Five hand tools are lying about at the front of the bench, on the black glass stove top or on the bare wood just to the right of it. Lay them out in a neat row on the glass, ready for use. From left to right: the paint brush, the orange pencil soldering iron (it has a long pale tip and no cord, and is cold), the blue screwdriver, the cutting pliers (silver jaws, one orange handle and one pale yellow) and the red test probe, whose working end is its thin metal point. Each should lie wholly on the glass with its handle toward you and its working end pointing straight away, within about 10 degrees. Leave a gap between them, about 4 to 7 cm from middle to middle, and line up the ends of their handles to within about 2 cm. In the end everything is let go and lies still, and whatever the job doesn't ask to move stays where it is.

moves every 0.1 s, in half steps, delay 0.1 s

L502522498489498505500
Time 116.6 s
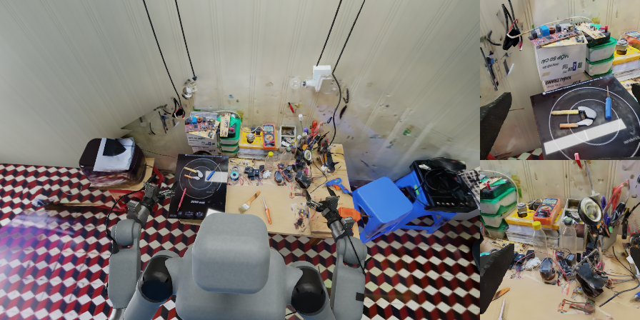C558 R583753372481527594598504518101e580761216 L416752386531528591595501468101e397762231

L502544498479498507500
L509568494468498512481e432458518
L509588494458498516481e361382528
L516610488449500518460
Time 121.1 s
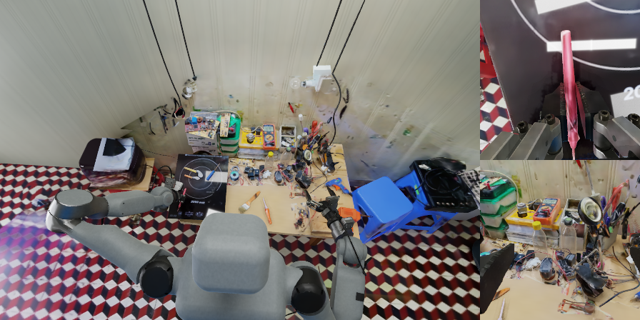C558 R583753372481527594598504518101e580761216 L419816386507593537597502477010e364682315

L519446496500520498500
L533450499500536498500
L541466501498554500500
L549480501497568503500
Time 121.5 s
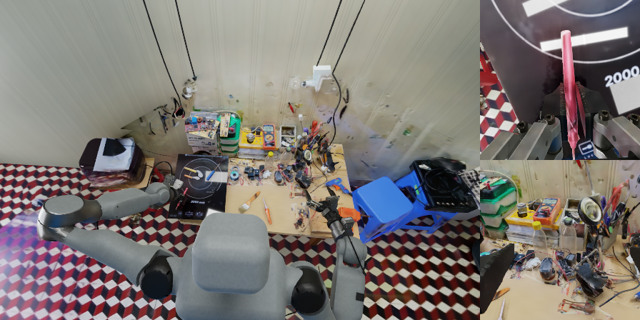C558 R583753372481527594598504518101e580761216 L425808384516593532588501453010e364678311

L544488504495574505500e546444557
L542490505495576505500e558442567
L539492508497578507500
L539494508499578506500
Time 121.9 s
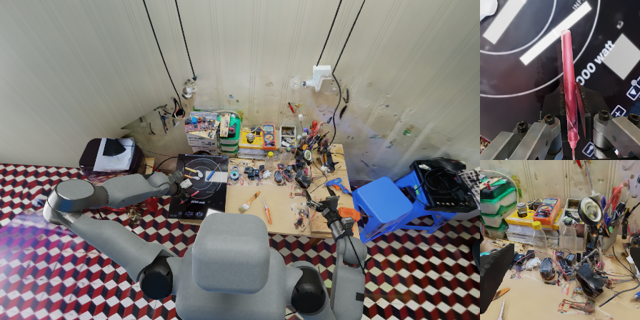C558 R583753372481527594598504518101e580761216 L434806383527595516549501413010e373670322

L542498503499578506500
L544496504500578508500
L548496505500578508500
L549496507501578506500e564498557
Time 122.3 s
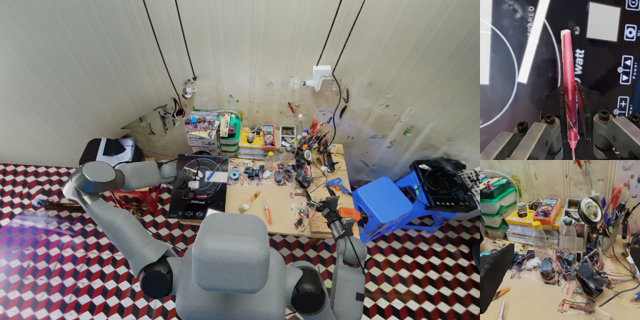C558 R583753372481527594598504518101e580761216 L441806383527596501501501400010e385665333

L548498505503578505500e561504550
L550500505503578505500
L554498502503580505500
L552498502503578505500
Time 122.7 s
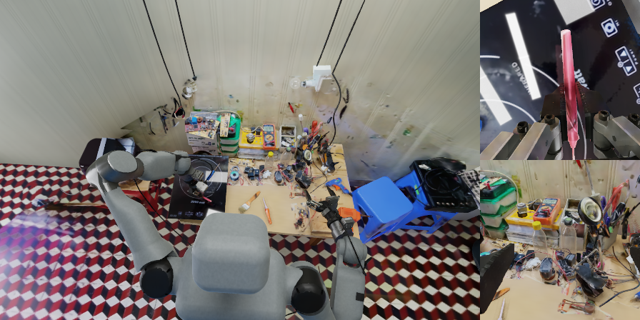C558 R583753372481527594598504518101e580761216 L451806383518598488441501419010e400665344

L552500502505578505500
L552500502505580503500
L553500500504580501500e549514526
L553502500506578501500e538518522
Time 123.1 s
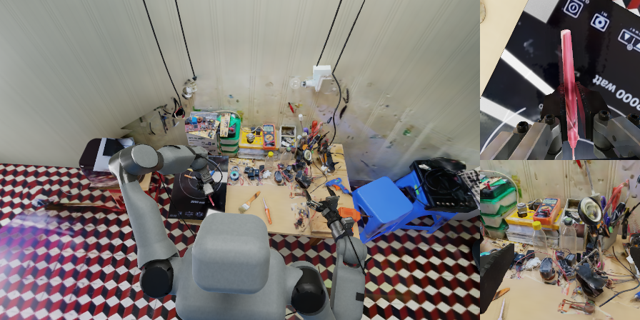C558 R583753372481527594598504518101e580761216 L459806383507599485409500458010e413665350

L557506497506568499500
L559508497504558499500
L539524501502536500500
L525538502500516500500e500550518
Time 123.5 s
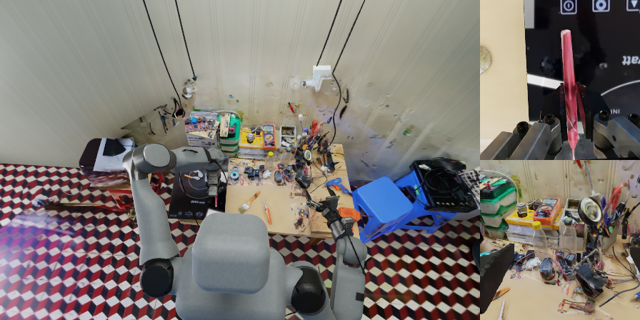C558 R583753372481527594598504518101e580761216 L468808384500599487400500502010e420669354

L509540502e485552514
L512532499
L507518503
L504508501
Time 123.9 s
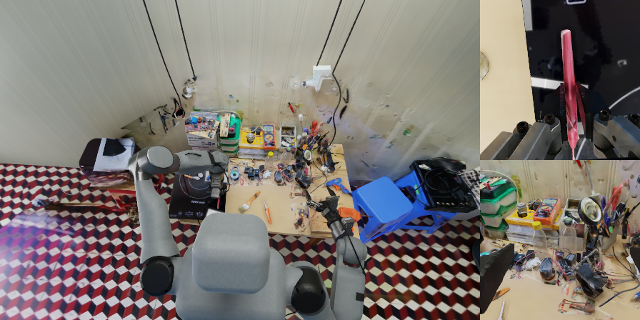C558 R583753372481527594598504518101e580761216 L470816384499599486400499506010e420677357

L504502501e488510501
L504500501e487508499
L504500501
L504500501
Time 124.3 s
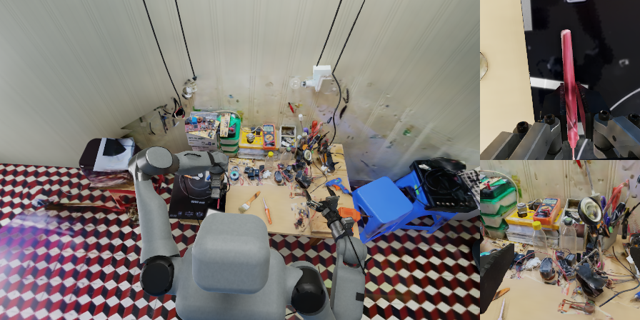C558 R583753372481527594598504518101e580761216 L470816384499599486400499507010e419678357

L504500501
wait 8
L504500499502500498514
L504500499502500498511
L502476498500500498507
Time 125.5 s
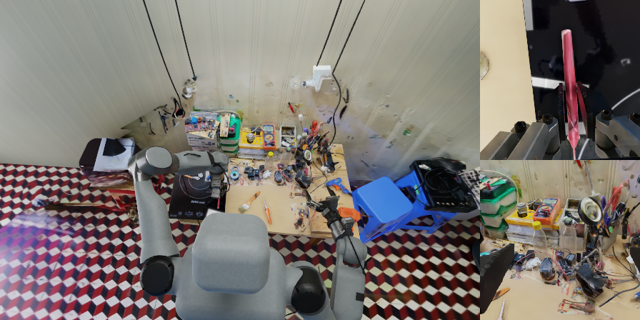C558 R583753372481527594598504518101e580761216 L471816384500599487400501506019e418677357

L497454495
L487444505500492498500
L475450516500484498500e459480481
L444462544497456497510e437498477
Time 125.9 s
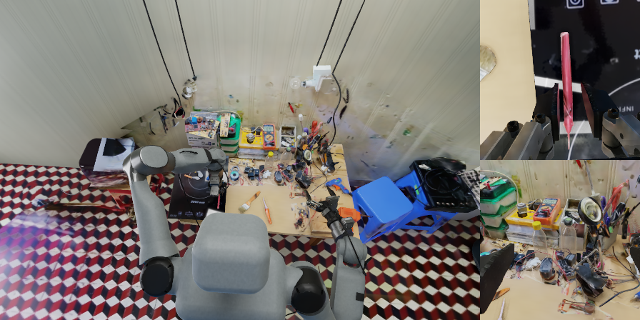C558 R583753372481527594598504518101e580761216 L467807385500599486400500500020e413674354

L428468564496434491510
L407474585500422492536
L401480586500418492531
L403482586500418492537
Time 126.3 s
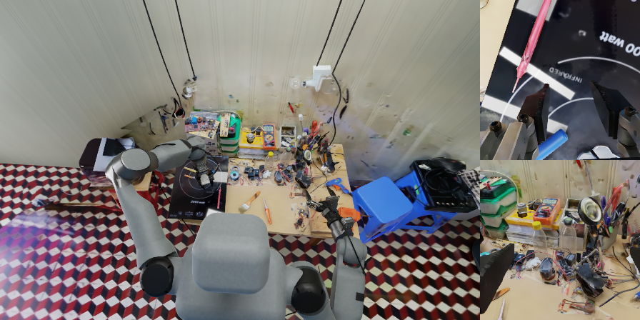C558 R583753372481527594598504518101e580761216 L451802399514598487413506450054e401676349

L401482586502418491521
L406486581502422491512e439526469
L409488576504426491500e446526471
L435490558504444491500
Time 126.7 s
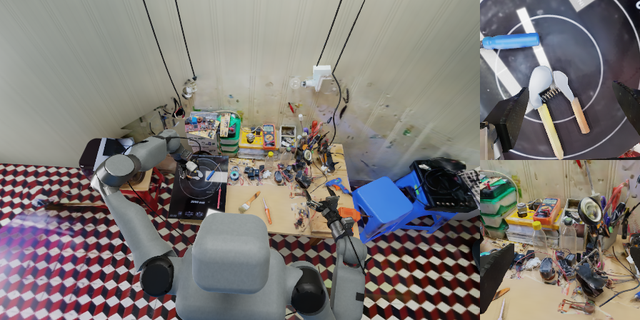C558 R583753372481527594598504518101e580761216 L434800413523597497449510415074e391679344

L456490541503462495500
L482494521502482498500
L498494509
L505496503
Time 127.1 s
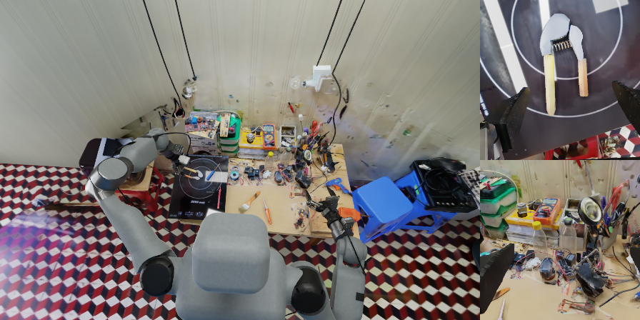C558 R583753372481527594598504518101e580761216 L426799420525597504470512405074e387681342

L504496501
L504496501
L504498501
L504498501
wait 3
L506516501
L510534500
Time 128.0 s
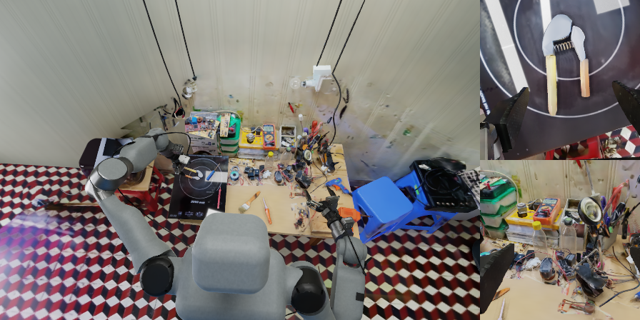C558 R583753372481527594598504518101e580761216 L427799421526597505470513405074e387682342

L512552499
L513556501500498500500
L510546500500498500495
L508534498498500500495
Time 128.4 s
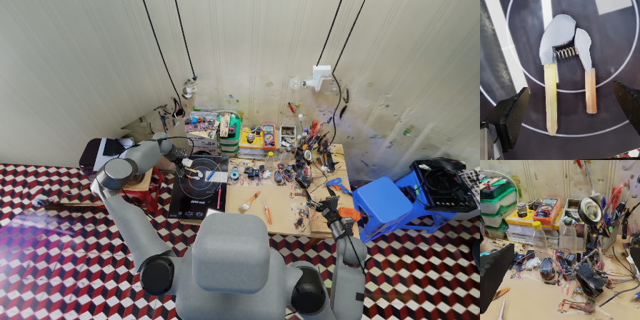C558 R583753372481527594598504518101e580761216 L429808421526596505471513405074e389685344

L505520503498500500494
L503512503500500500494
L498506502500500500494
L498502500500500500494
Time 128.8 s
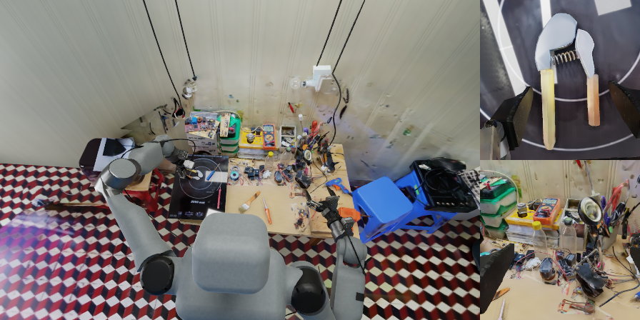C558 R583753372481527594598504518101e580761216 L430812421526596505471512405066e390687346

L498502500500500502494
L498500500500500500494
L500500500500500500494
L500500500500500500494
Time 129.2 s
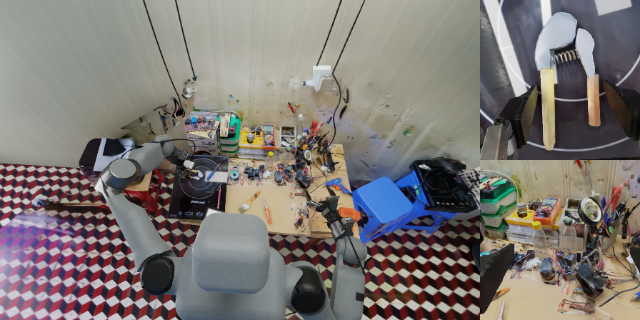C558 R583753372481527594598504518101e580761216 L430812421526596505471513405058e390688346

L498500500500500500494
L498502500500500500494
L498500500500500500494
L500500500500500500495
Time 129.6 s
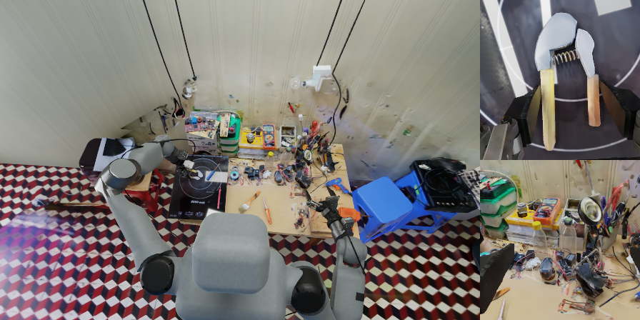C558 R583753372481527594598504518101e580761216 L430812421526596505471513405054e390688346

L500500500500500500495
L500476498500498500504
L499454494
L511448483500484498500
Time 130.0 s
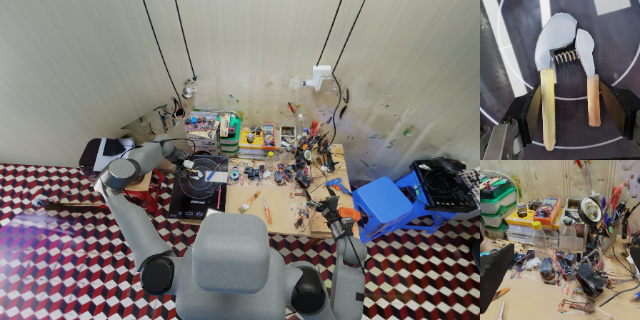C558 R583753372481527594598504518101e580761216 L430809420526597505472512405053e389686345

L520456471498470498500
L536476451495450495500
L546488442494434493500
L551500429494428491500
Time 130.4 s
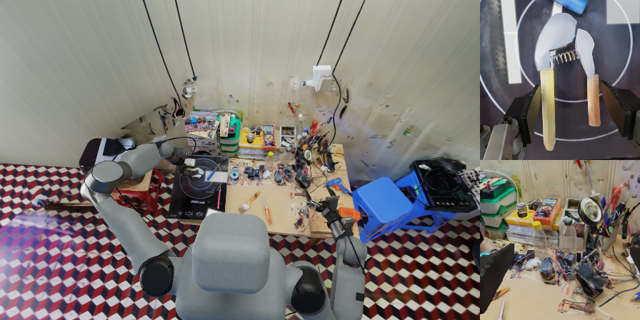C558 R583753372481527594598504518101e580761216 L433803416524596511502511401053e382681338

L555500428495426489500
L556502430497426488500
L556504430497428488500
L554506430498434490500e481518480
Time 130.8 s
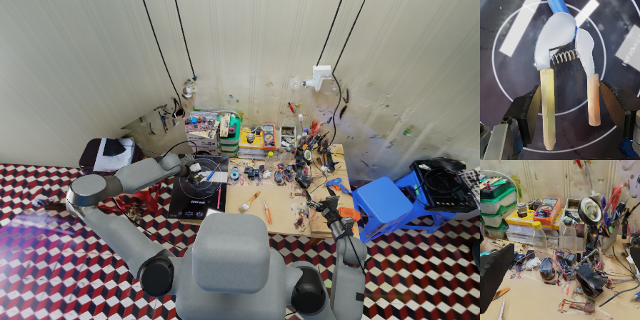C558 R583753372481527594598504518101e580761216 L442803403520595525563507422053e372685328

L551506437500440490500e498502498
L547508438502434491500
L546512434502428491500
L551518429501436494500
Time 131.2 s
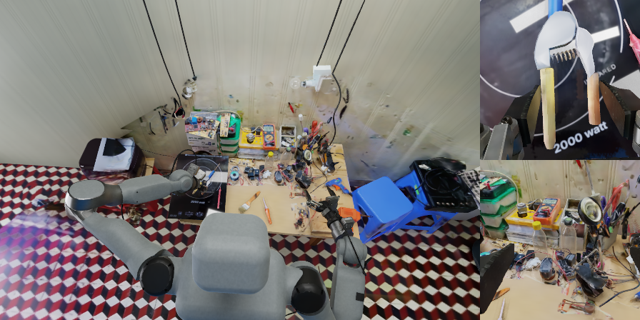C558 R583753372481527594598504518101e580761216 L449805393510593535594503465053e372689329

L553520435501446494500
L538534459501468496500
L524546478500488498500
L507544494
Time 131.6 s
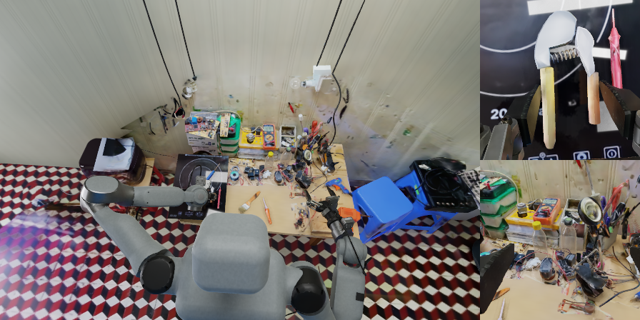C558 R583753372481527594598504518101e580761216 L457811385504592538600500491053e377695335

L500536502
L498522502
L500512500
L502504502
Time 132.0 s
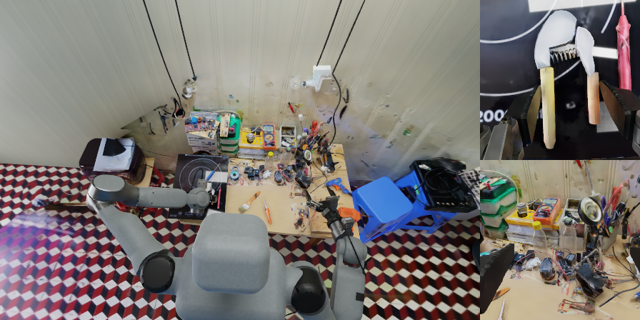C558 R583753372481527594598504518101e580761216 L456816385503593538600500491053e379698338

L500502500
hold
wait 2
L500500500500500500514
L500500500500500500511
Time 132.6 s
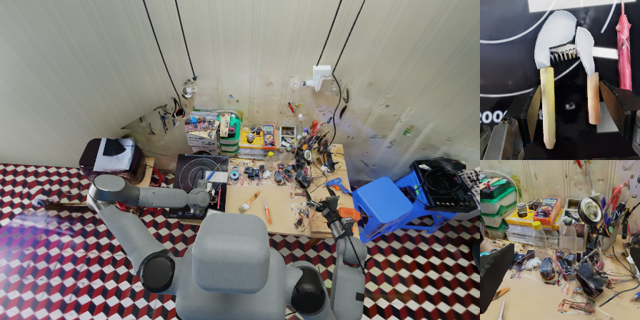C558 R583753372481527594598504518101e580761216 L457816385503593538600500491054e379698338

L502478498500500500508
L501456494
L514452491
L526458490
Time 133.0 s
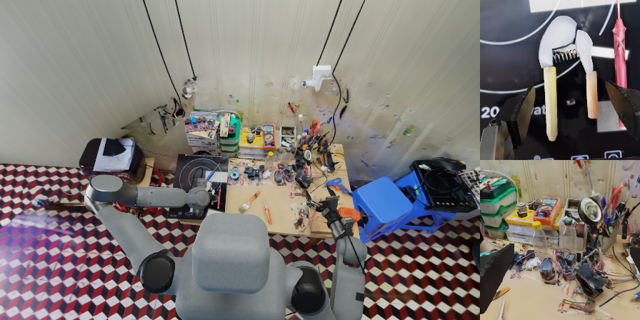C558 R583753372481527594598504518101e580761216 L456811384502593538600501492064e379696338

L563478481497496497500
L597494476497494495500
L622510468495492495495
L623518465493488495495
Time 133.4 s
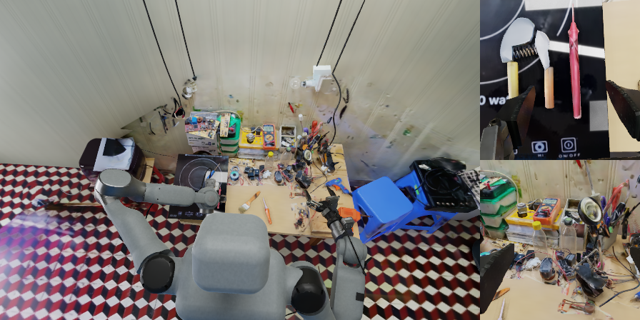C558 R583753372481527594598504518101e580761216 L470808380503593536600499496063e388697344

L632520468492488494487
L631522470492488494489
L631522470492486494486
L628524468492486494491
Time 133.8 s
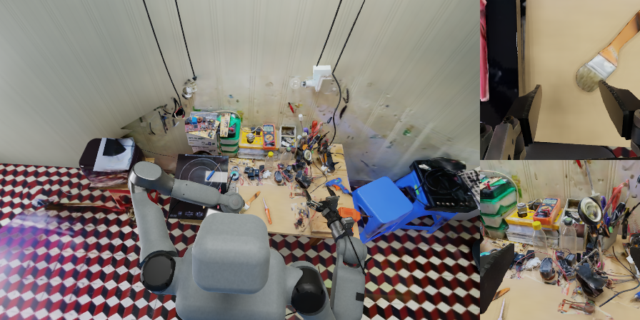C558 R583753372481527594598504518101e580761216 L498813373503595532600494507048e413706357

L628524468492486492493
L628524468492486492500
L621522472492486494500
L615522472492486494500
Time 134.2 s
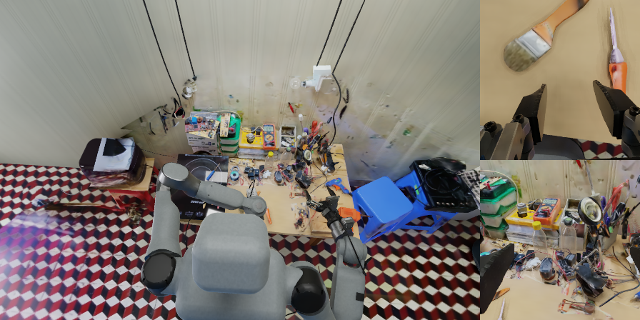C558 R583753372481527594598504518101e580761216 L520817367505596528598490515042e432715361

L586516480495490495500
L560512486495494497500
L525506494
L510502498
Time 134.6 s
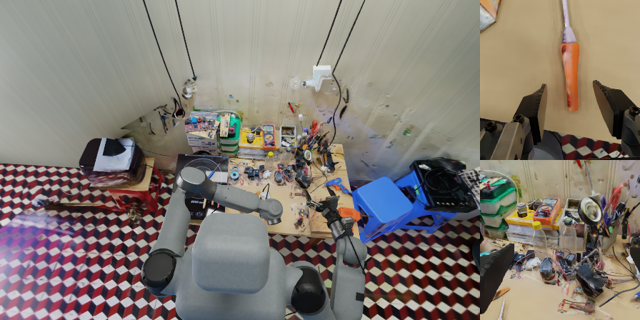C558 R583753372481527594598504518101e580761216 L536819364507597525597488521042e446721360

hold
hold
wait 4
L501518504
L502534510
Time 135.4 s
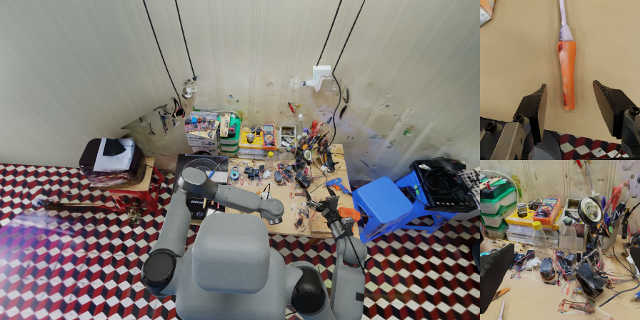C558 R583753372481527594598504518101e580761216 L537820364507597525597488521042e447722359

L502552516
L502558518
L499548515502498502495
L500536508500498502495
